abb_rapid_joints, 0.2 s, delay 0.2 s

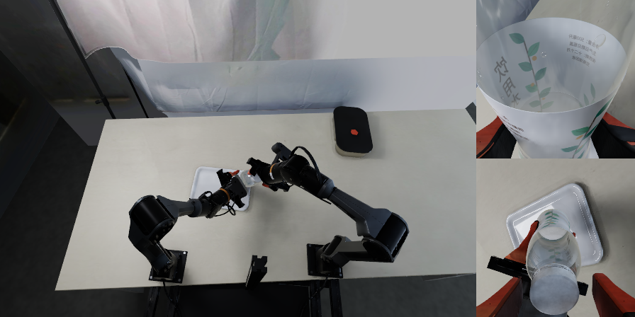R joints 53 79 -68 2 54 76, 236 -47 240, 33 38 -86, -41 -76 -50, 62. L joints -44 97 -32 -8 -33 36, 289 15 114, 73 -53 -44, -69 -51 -52, 58. Camera -154 34 1020, 51 -1 -86, -3 -100 0
T_ROB_R: MoveAbsJ [52.9,78.7,-67.7,1.7,54.2,75.8], vmax, fine, tool0;
T_ROB_R: g_MoveTo 62.2;
T_ROB_L: MoveAbsJ [-44.2,97.2,-31.7,-7.9,-33.3,36.0], vmax, fine, tool0;
T_ROB_L: g_MoveTo 58.2;

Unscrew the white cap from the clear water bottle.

T_ROB_R: MoveAbsJ [52.9,78.6,-67.6,1.7,54.1,75.8], vmax, fine, tool0;
T_ROB_R: g_MoveTo 1.4;
T_ROB_L: MoveAbsJ [-44.1,97.2,-31.7,-7.8,-33.2,35.7], vmax, fine, tool0;
T_ROB_L: g_MoveTo 18.5;
